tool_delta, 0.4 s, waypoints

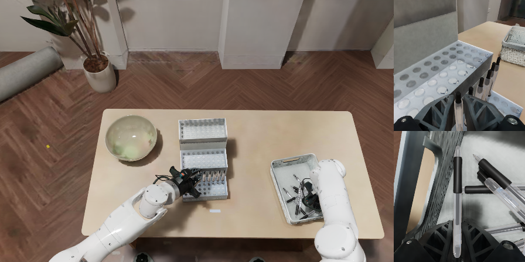R 480 1277 366, 11 97 -20, -48 22 85, 9. L 13 1153 476, 62 49 61, 69 3 -72, 9. Camera 1300, 0 87 50, 100 0 0

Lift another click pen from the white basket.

R500495458501500500491 L500502489500500500515
